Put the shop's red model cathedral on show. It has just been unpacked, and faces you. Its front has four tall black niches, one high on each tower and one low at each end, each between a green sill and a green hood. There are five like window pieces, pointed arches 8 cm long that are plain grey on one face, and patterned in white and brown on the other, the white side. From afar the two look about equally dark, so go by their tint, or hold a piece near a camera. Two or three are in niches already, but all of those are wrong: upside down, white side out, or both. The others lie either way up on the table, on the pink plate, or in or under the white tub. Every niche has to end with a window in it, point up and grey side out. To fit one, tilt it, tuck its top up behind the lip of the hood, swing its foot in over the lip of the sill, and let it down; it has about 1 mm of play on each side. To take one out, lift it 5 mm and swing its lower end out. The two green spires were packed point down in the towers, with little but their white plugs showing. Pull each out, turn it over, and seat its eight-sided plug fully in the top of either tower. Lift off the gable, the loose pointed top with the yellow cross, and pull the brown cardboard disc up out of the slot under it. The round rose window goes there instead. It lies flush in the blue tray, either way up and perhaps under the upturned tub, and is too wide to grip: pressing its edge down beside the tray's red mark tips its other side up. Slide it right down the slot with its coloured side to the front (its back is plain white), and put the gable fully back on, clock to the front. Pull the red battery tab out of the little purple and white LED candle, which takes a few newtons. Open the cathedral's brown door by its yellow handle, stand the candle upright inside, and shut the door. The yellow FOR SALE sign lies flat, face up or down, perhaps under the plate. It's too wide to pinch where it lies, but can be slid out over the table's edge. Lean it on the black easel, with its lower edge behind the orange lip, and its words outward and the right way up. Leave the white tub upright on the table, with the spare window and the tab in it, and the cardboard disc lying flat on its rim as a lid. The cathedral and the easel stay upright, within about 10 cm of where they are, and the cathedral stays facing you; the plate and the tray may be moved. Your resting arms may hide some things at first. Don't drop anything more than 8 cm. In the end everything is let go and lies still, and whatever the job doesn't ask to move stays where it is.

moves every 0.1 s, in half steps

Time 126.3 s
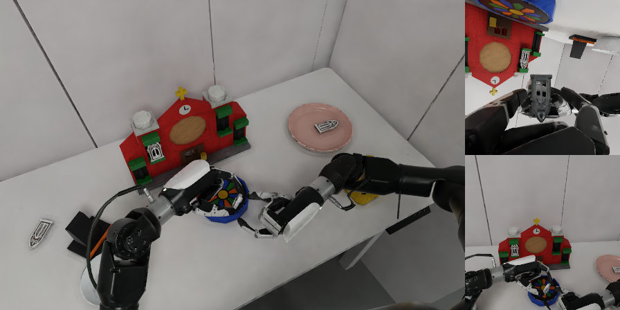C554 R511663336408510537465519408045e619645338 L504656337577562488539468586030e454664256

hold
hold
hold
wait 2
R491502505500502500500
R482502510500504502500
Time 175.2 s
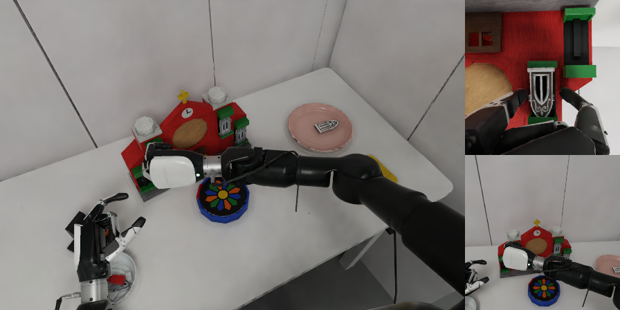C554 R458664371452536580414499449044e566640341 L451650327578481559438466571048e478683233

R499496506519494511500
R497496504519494511500
R497496506511498508500
R497494504503500505500
R497488504
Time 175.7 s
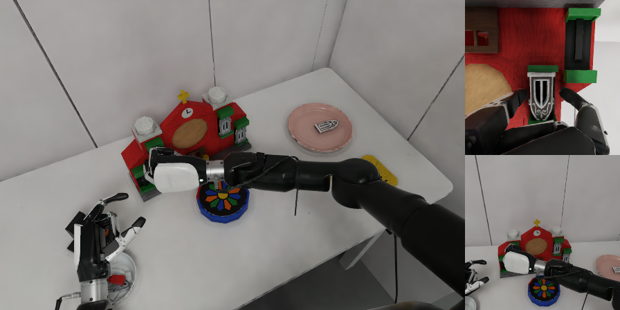C554 R458665371448527581416500446044e565642340 L451650327578481559438466571048e478683233

R497486504
R497486504
R497486504
R499490504
R500492502
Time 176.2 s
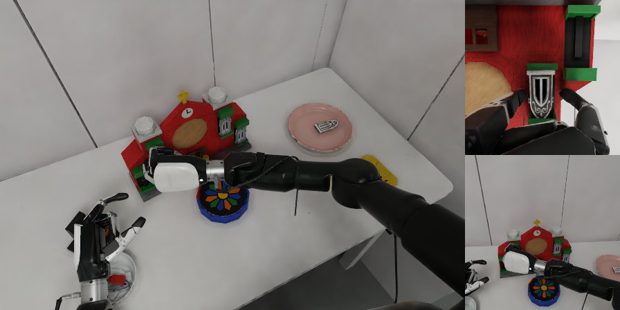C554 R457664371448527581416499446044e565642340 L451650327578481559438466571048e478683233

R500496502
hold
R501496504
R501494504
R501494504500502500462
R500496502500502500462
R502498502500500500482
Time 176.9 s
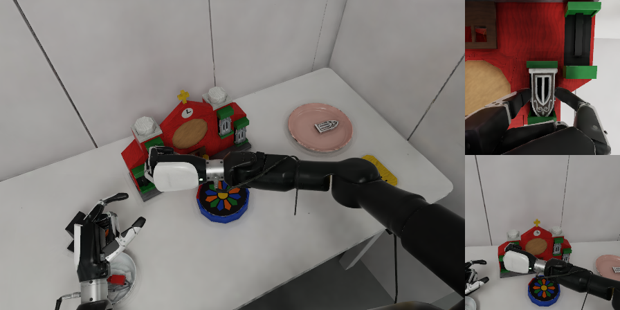C554 R457664371448526581416499446030e565642340 L451650327578481559438466571048e478683233

R502500500498500500486
R502500502498500500486
R500498502500500500486
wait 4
R500496500498500498490
R502490500
R502492498493500495490
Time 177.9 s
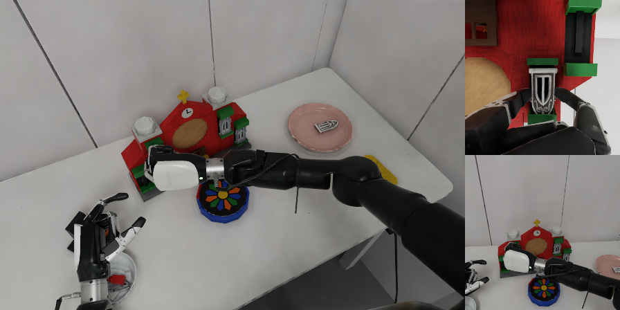C554 R457663371448527581416500446030e566641341 L451650327578481559438466571048e478683233

R503494494487500492490
R505496493483500490490
R505496491480500487490
R503496494487500490490
R500494500
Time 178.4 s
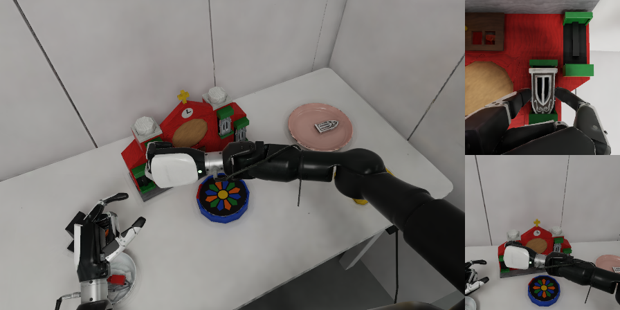C554 R459663370451541577416500446030e567637343 L451650327578481559438466571048e478683233

R498496500
hold
hold
R499508496496502499490
R499518496492502497490
R501524496492500497490
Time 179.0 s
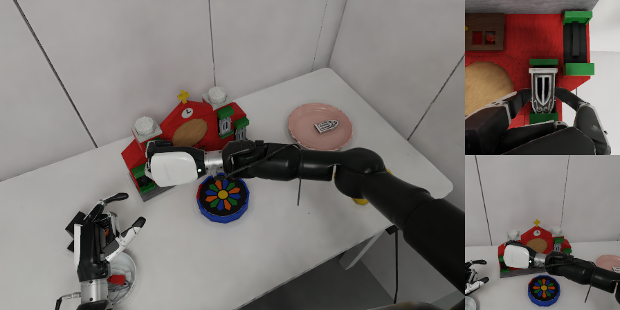C554 R458663370452543576415499447030e567637343 L451650327578481559438466571048e478683233

R499526494
R506522489
R510514483
R511508481
R512506484
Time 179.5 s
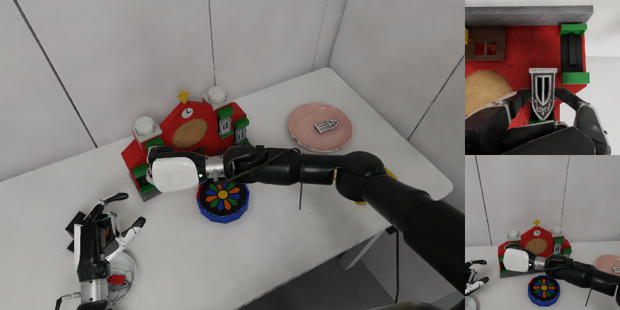C554 R460666368452545575415499447030e568639342 L451650327578481559438466571048e478683233

R512504486
R510502483
R510506485
R509508491
R505508495
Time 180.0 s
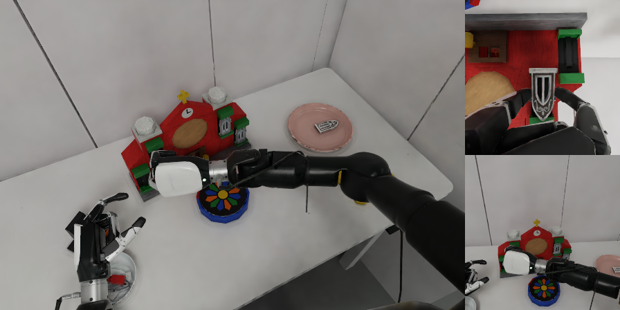C554 R461665364451546574416498446030e570640343 L451650327578481559438466571048e478683233

R504506501
R504504501
R502504500
R502506500
R502504500
hold
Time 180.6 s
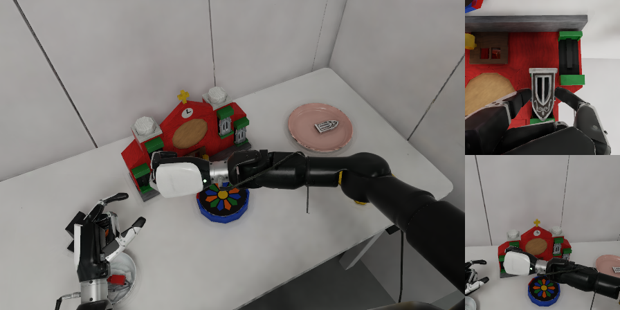C554 R462666364451546575416498446030e571640342 L451650327578481559438466571048e478683233

hold
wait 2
R507498495485502504490 L500500498
R514494490470502510490 L500498498500498500500
R518494488462502513490
R520494491460502513490
